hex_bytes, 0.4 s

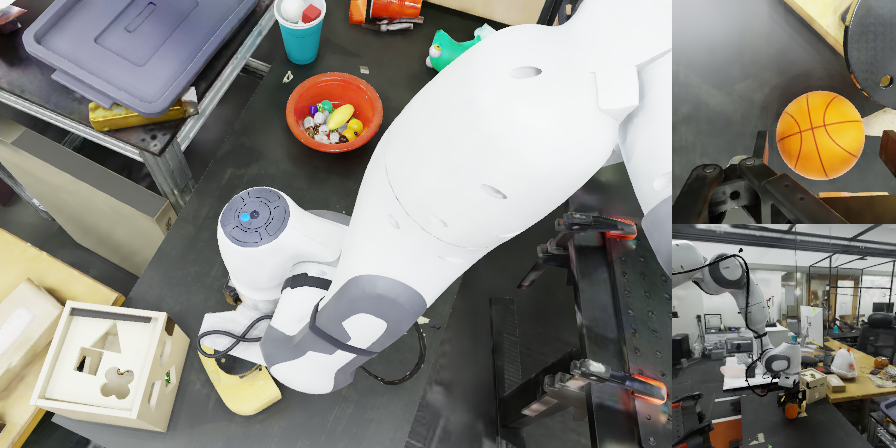R -78 827 251, -1 100 0, -95 -1 31, 81. Camera 868, 1 89 45, 100 -1 0

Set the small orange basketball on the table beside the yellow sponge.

7FD80B490800800800179
